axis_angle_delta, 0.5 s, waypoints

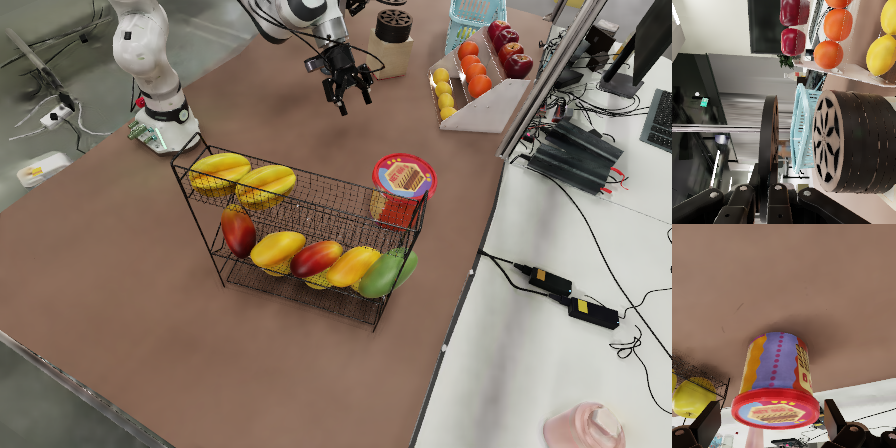R 545 -343 233, 61 -26 -75, 38 93 -1, 86. L 342 193 294, 71 70 -7, -1 -9 -100, 10. Camera 855 -1143 871, -23 54 -81, 88 47 6

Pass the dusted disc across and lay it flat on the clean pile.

right position: 0.1 0.6 -0.1; rotation: 0.65 0.46 0.60 1.9; gripper: 8.7
left position: 1.1 0.7 -0.9; rotation: 0.98 -0.09 -0.19 4.9; gripper: 0.0
